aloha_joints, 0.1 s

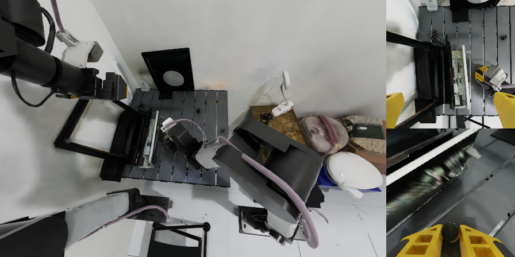R joints 54 117 49 34 4 3, 291 163 27, 54 64 -55, 76 -65 -1, 16. L joints 13 78 99 -84 6 12, 276 282 317, 46 1 -89, 1 -100 -1, 94. Camera 43 -2 580, 46 10 -88, 10 -99 -7
[0.227, 1.356, 1.724, -1.474, 0.097, 0.204, 1.00, 0.948, 2.050, 0.863, 0.601, 0.077, 0.052, 0.17]

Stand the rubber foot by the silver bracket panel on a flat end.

[0.227, 1.356, 1.724, -1.474, 0.097, 0.204, 1.00, 0.950, 2.081, 0.875, 0.602, 0.078, 0.040, 0.00]
